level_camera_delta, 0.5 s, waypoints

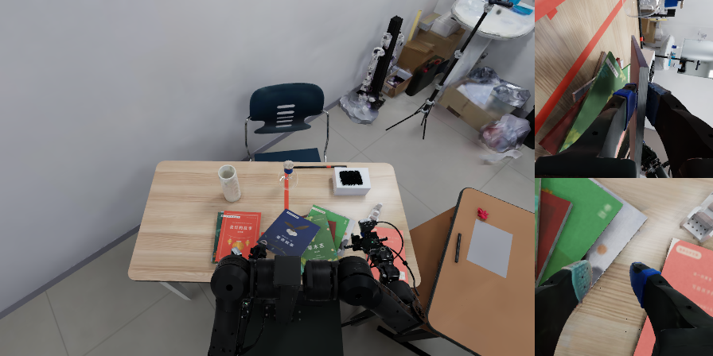R 335 1118 427, -13 72 68, 98 0 20, 31. L -37 1066 376, 32 34 88, 15 -94 31, 6. Camera 1218, -2 85 53, 100 2 0

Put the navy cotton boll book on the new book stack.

R500500500500500500499 L342466511475448509494
